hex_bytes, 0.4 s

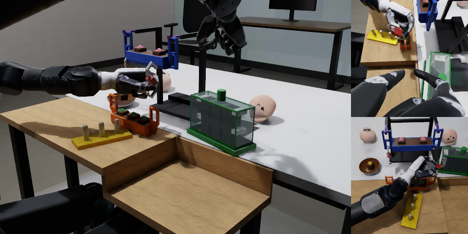R 68 139 866, -50 71 49, 71 0 71, 13, tips -4 99 166, -4 132 182, -15 93 120, -33 96 122, -55 97 119. L -54 264 964, 69 22 -69, 72 -21 66, 4, tips 0 117 156, 0 146 165, 8 104 106, 27 105 107, 46 109 110. Camera 418, 0 34 94, 100 1 0

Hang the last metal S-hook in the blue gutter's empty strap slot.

800800800800800800CB08008008008008008008008008008008008008008008008008F782A744687669FFF800800800800800800800800800800800800800800800
